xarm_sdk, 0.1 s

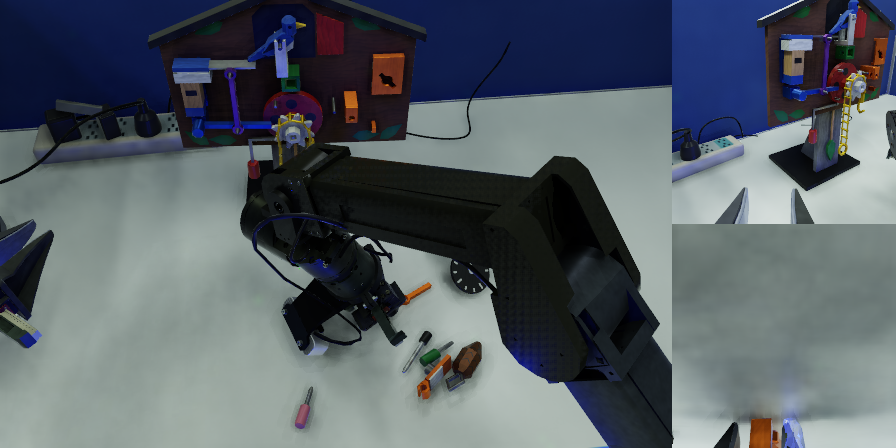R 378 -77 15, 17 -47 -87, 94 33 1, 20. L 363 272 187, 79 -60 9, -60 -80 -1, 20. Camera -43 22 618, 68 -6 -73, -9 -100 0
right.set_servo_cartesian([377.8, -77.1, 14.9, 179.5, 29.8, 109.1])
right.set_gripper_position(190)
left.set_servo_cartesian([362.5, 271.7, 187.1, -5.0, -85.0, 147.9])
left.set_gripper_position(196)

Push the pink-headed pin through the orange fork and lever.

right.set_servo_cartesian([378.2, -77.3, 15.0, 179.4, 29.8, 109.1])
right.set_gripper_position(0)
left.set_servo_cartesian([362.5, 271.6, 187.1, -5.3, -85.0, 148.1])
left.set_gripper_position(184)
